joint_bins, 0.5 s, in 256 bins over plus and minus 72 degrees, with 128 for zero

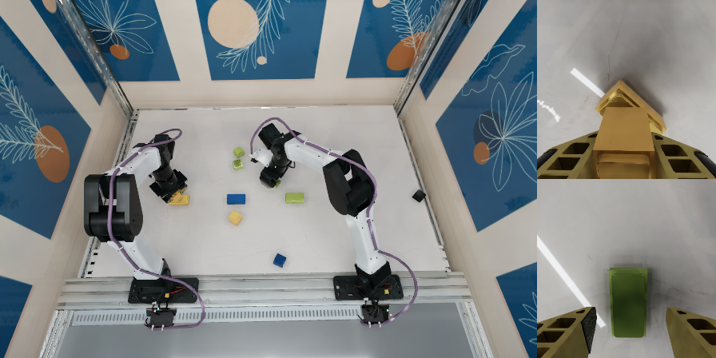R joints 35 127 98 -49 -5 -22, 383 -26 31, 13 19 -97, 84 -54 0, 54. L joints 0 100 66 -56 0 -44, 301 304 50, 0 0 -100, 71 -70 -1, 32. Camera -176 -5 939, 52 -1 -86, -2 -100 0

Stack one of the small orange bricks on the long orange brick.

128 128 128 128 128 128 149 128 128 128 128 128 128 72
